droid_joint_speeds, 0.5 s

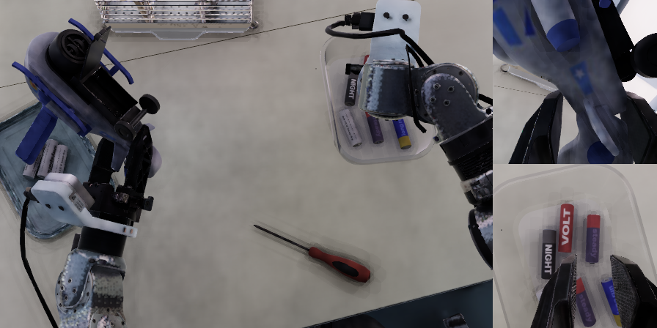R joints -52 -32 21 25 99 51 -77, 379 -194 53, 44 -32 -84, -38 -91 14, 25. L joints -5 11 5 -3 -41 11 -26, 353 122 112, 91 -40 15, -41 -75 52, 40. Camera 87 50 700, 33 -7 -94, -22 -98 0

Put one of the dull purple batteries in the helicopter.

[0.04, 0.06, -0.14, -0.02, -0.12, 0.09, -0.01, 0.70, -0.03, -0.29, -0.08, 0.22, 0.01, -0.29, -0.09, 1.00]
